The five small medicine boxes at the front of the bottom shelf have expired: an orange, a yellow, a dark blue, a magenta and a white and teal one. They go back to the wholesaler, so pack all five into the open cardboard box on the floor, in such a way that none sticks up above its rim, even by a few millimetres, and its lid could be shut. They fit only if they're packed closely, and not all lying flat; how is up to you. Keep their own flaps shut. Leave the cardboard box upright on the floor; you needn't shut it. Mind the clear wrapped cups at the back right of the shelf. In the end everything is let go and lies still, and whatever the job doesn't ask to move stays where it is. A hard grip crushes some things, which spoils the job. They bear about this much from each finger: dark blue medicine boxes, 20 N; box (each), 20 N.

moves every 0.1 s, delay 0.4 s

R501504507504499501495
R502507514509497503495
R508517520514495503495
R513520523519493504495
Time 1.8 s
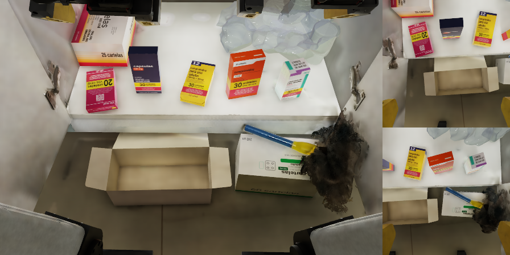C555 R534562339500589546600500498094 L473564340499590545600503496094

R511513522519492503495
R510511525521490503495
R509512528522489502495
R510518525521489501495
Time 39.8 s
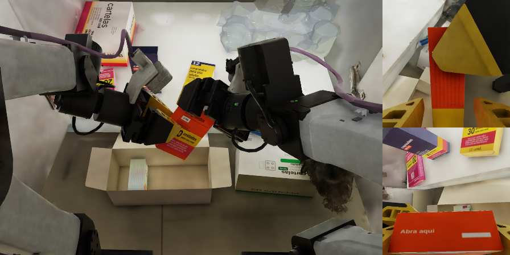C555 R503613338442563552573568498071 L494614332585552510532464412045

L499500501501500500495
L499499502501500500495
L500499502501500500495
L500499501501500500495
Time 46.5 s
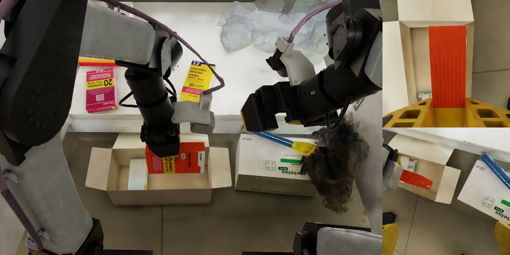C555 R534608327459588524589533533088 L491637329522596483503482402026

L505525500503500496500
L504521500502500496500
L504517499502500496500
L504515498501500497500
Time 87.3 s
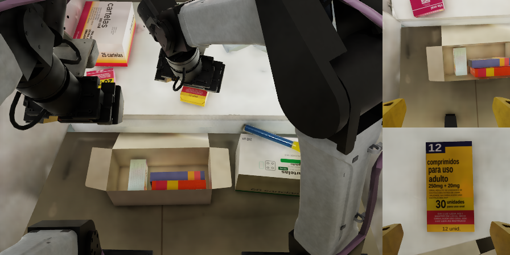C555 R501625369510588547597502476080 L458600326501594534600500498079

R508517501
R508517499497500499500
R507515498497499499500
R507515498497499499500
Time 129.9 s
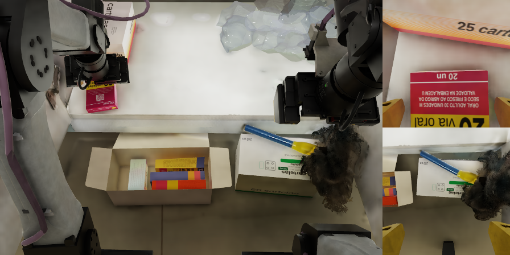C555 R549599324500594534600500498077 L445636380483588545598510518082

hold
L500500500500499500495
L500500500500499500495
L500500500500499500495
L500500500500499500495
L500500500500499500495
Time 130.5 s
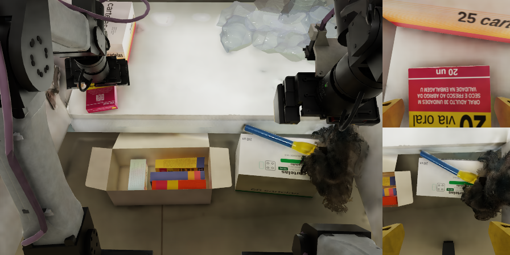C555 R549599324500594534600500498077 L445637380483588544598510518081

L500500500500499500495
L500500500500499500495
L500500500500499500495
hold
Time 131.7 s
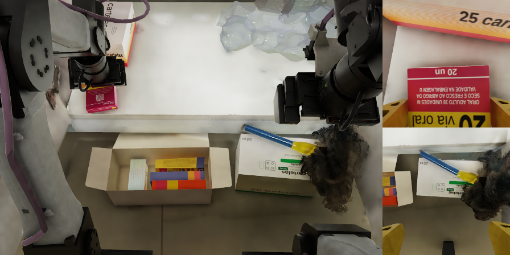C555 R549599324500594534600500498077 L445637380482588544598510519068

L504490495499500501500
L513481487499501501500
L522471478499502501500
L531470469501506500500
L533472467503509500500
L529479468504510500500
L527488467503513501500
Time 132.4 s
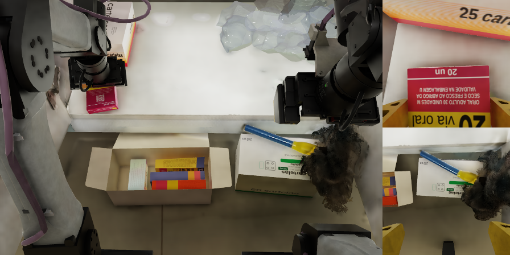C555 R549599324500594534600500498077 L447636377482589542598511519068

L527493467503515501500
L528493468504518501500
L521490482506514500500
L523490484507516500500
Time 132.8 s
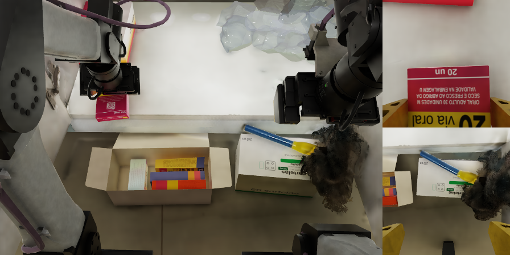C555 R549599324500594534600500498077 L456631367486589544599511511068

L525491481507518500500
L530493474506520500500
L532494475506524500500
L532495480506527499500
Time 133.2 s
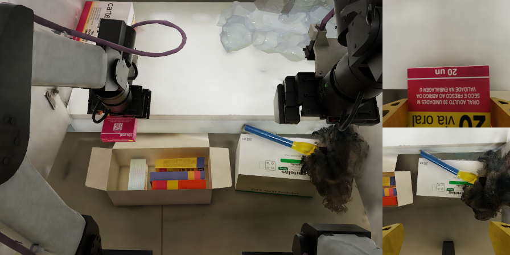C555 R549599324500594534600500498077 L463633355490589544599512498068

L529497487506529499500
L527497492506531499500
L526497495507532500500
L528496496508533499500
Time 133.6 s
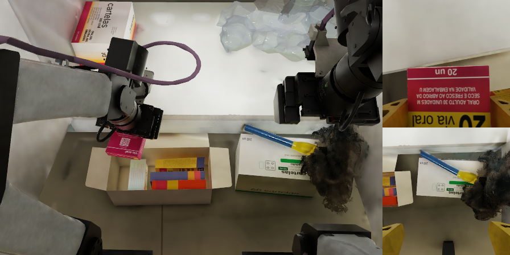C555 R549599324500594534600500498077 L471634346497588547597513480068

L529496495508534499500
L529496496508534499500
L529495496508534499500
L529496495507534499500
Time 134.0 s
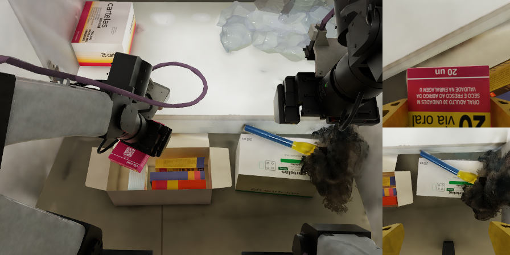C555 R549599324500594534600500498078 L477637340510588546587515453068

L528499493506534499500
L528502491505534499500
L527503489505534500500
L527503488505535499500
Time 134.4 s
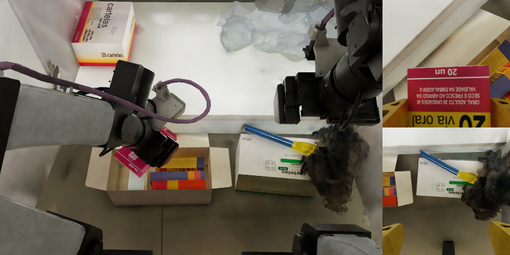C555 R549599324500594534600500498078 L482638338520587544573517434068

L527502489505534499500
L525501490505532499500
L522498492505526498500
L521495495505523497500
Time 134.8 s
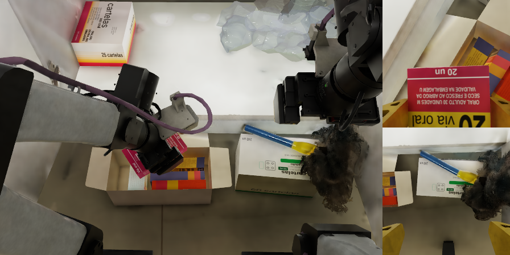C555 R549599324500594534600500498078 L488640335532587537548519414068

L519494497505520497500
L519495498504519497500
L519494499504518496500
L519493500504517496500
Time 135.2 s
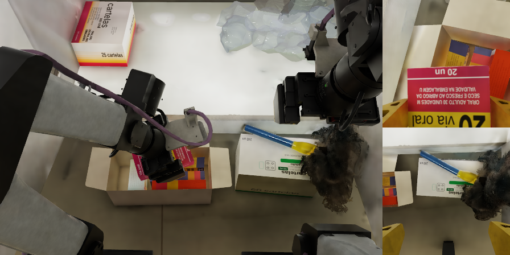C555 R549599324500594534600500498078 L492643332538588529527520406068

L518493499504517496500
L516492500503514496500
L513492500503510496500
L511492500502507495500
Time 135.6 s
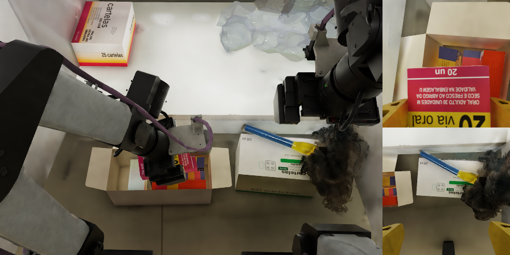C555 R549599324500594534600500498078 L495644330540588525514521403068

L510492500502506496500
L510492500501506496500
L509492500501505496500
L508493500501504496500
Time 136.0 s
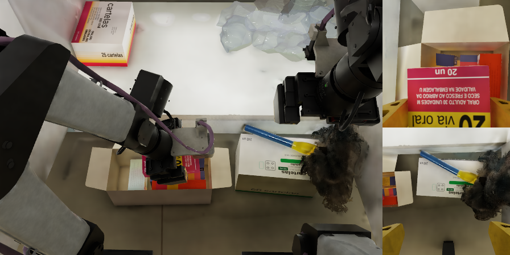C555 R549599324500594534600500498078 L496644330542588523507522403068

L505495499501503497500
L503496500
L502497501
L501497501
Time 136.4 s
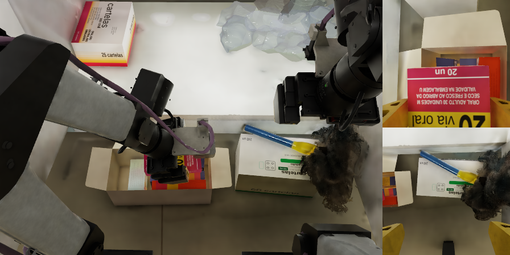C555 R549599324500594534600500498078 L497644330544587522505523403068

L500497501
L500498501
hold
hold
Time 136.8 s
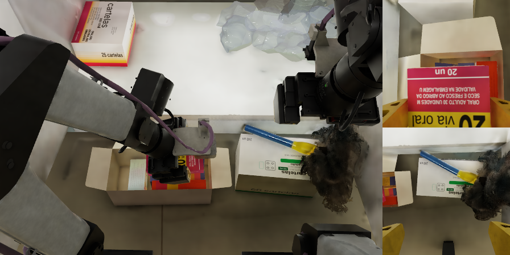C555 R549599324500594534600500498078 L499643330547586521503523403068

hold
L499503501
L499505502
L499510503500500502500
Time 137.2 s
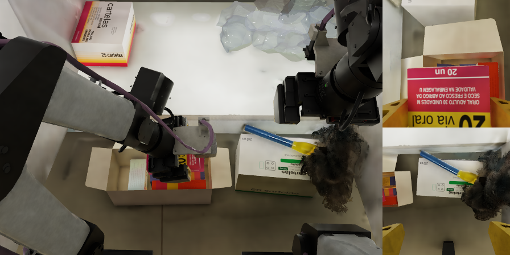C555 R549599324500594534600500498078 L499642330547586522503524403068

L499515505
L498519505500500503500
L498518506501501503500
L498515507502501503500
L498513507503500502500
L497512507503500502500
L497513506502500502500
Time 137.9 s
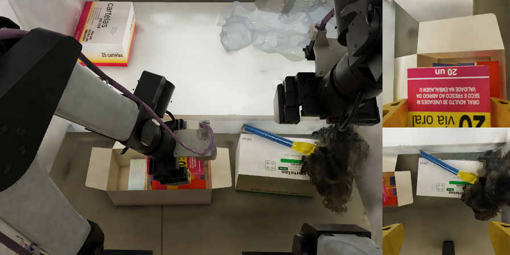C555 R549599324500594534600500498078 L499646330546587520502521402068

L496512504501499503500
L496512502501499503500
L496511503501499503500
L496509502
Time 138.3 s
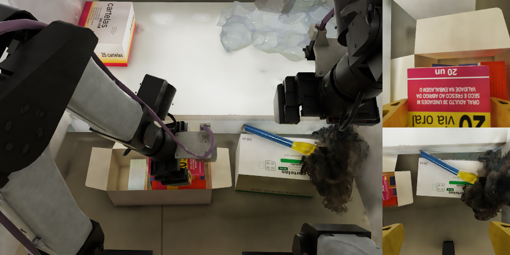C555 R549599324500594534600500498078 L499649331546586520500523403068

L495509500
L496507500
L496507500
L495507500
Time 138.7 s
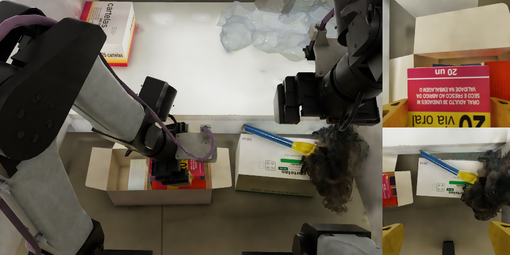C555 R549599324500594534600500498078 L499650332546587521500523403068

L495507500
L496506499
L497504499
L498502499
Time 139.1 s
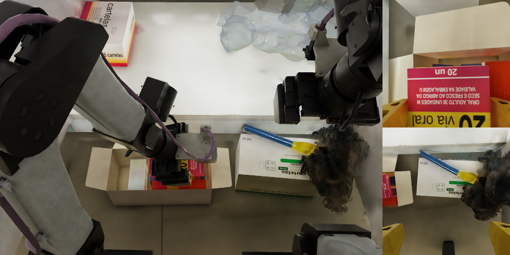C555 R549599324500594534600500498078 L499651332546587521500523403068

L498502498
L499502498
L499502497
hold
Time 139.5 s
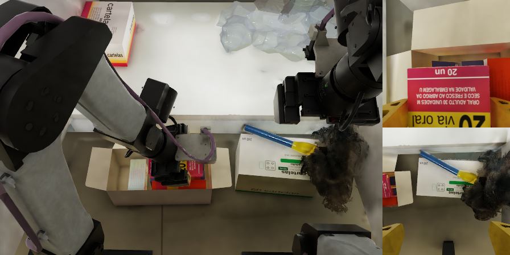C555 R549599324500594534600500498078 L498652332544587521501524403068

hold
hold
hold
hold
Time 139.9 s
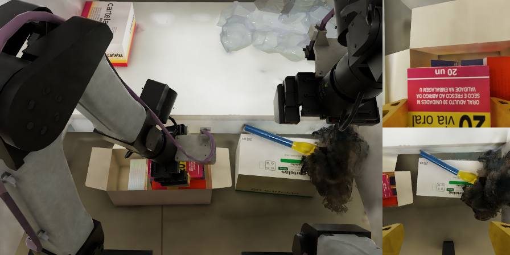C555 R549599324500594534600500498078 L498652332543588521500523403068

L500499500500500499508
L500499500500500499508
L500500500500500500505
hold
hold
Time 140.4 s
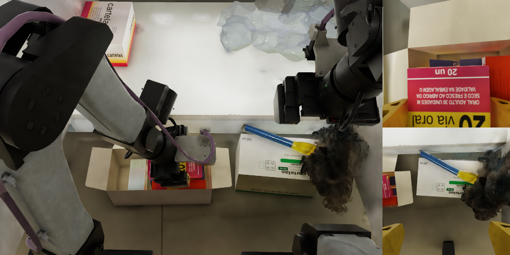C555 R549599324500594534600500498078 L498652332543588521500523403070

hold
hold
hold
L501497501
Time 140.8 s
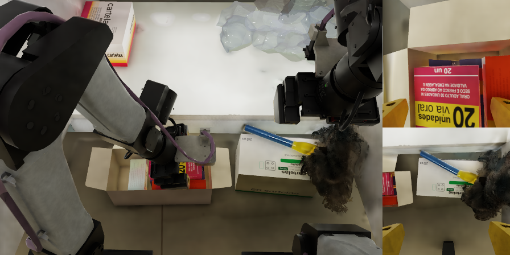C555 R549599324500594534600500498078 L498653332543588521500523403075

L501495502
L501487502
L502479503
L502467504
L501459504
L500463500
L498470496
L497484494496500501500
L497492494496500501500
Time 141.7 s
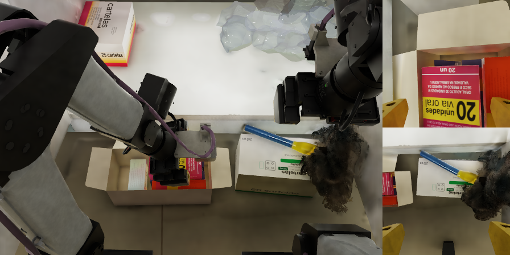C555 R549599324500594534600500498078 L499645333544587523501525403075

L499495496
L501494499
L502493502
L502493503
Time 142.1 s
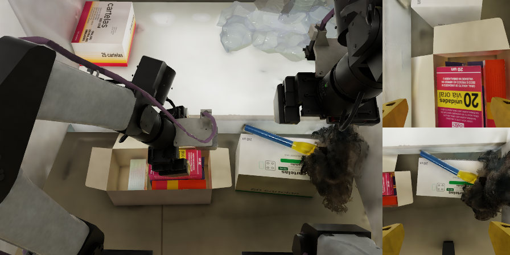C555 R549599324500594534600500498078 L498639332543587521500524403075

L503493504
L502494503
L502497501
hold
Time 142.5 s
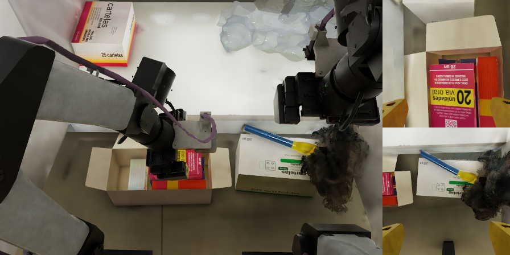C555 R549599324500594534600500498078 L498639331543588520500522402075

hold
hold
hold
hold
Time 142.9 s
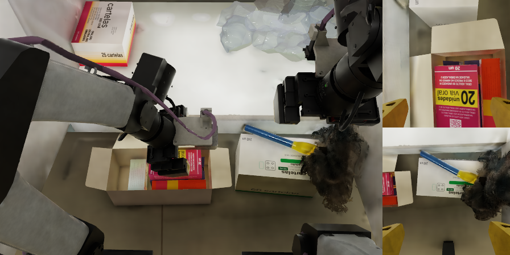C555 R549599324500594534600500498078 L498638332543588521500523403075

hold
hold
hold
hold
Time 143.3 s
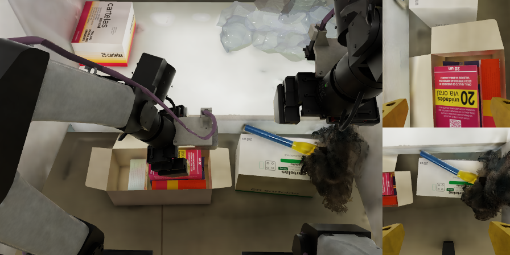C555 R549599324500594534600500498078 L498638332544588521500523403075

hold
hold
hold
hold
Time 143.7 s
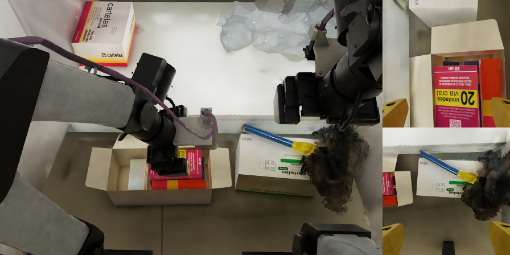C555 R549599324500594534600500498078 L498638332544588521500523403075

done
